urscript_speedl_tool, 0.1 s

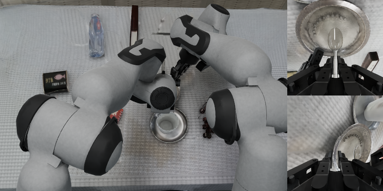R 118 1245 538, -39 85 -37, -61 -53 -59, 12. L 69 1212 524, 5 83 55, -100 0 9, 8. Camera 1285, 0 94 35, 100 0 0

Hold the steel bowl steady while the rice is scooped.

speedl(in_tool([0.000, 0.000, 0.000, 0.00, 0.00, 0.00]), a=5) # right
rq_move(254) # right
speedl(in_tool([0.043, -0.006, -0.008, -0.01, 0.03, 0.02]), a=5) # left
rq_move(255) # left
